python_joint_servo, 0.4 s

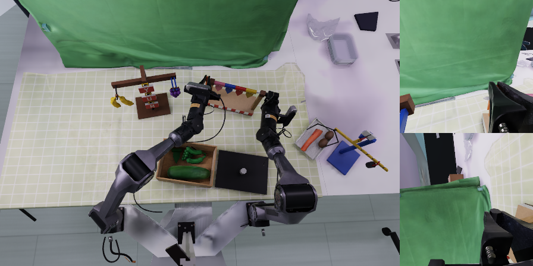R joints -1 91 -46 38 -31 56, 449 -352 186, 90 -26 -34, -33 9 -94, 17. L joints -49 128 -99 -58 -37 51, 514 -93 209, 95 -29 -9, -29 -96 1, 6. Camera 22 1 1045, 30 -7 -95, -4 -100 6
right.servo_j([-0.025, 1.595, -0.807, 0.670, -0.535, 0.981])
right.gripper.move(0.017)
left.servo_j([-0.859, 2.232, -1.730, -1.015, -0.640, 0.882])
left.gripper.move(0.006)

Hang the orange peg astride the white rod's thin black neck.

right.gripper.move(0.011)
left.servo_j([-0.860, 2.224, -1.727, -1.012, -0.634, 0.880])
left.gripper.move(0.024)
